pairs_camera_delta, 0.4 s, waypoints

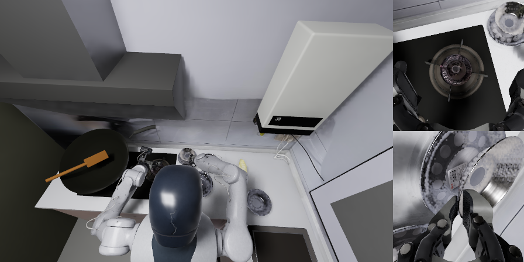R -47 241 1293, -39 11 91, -46 -88 -9, 6. L -301 198 1053, 15 -22 96, 98 20 -10, 121. Camera 1205, 2 -64 -77

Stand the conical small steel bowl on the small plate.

R: position x=-1 y=+16 z=+15 rotation rx=-0.1 ry=-0.2 rz=-0.4 grip=-6
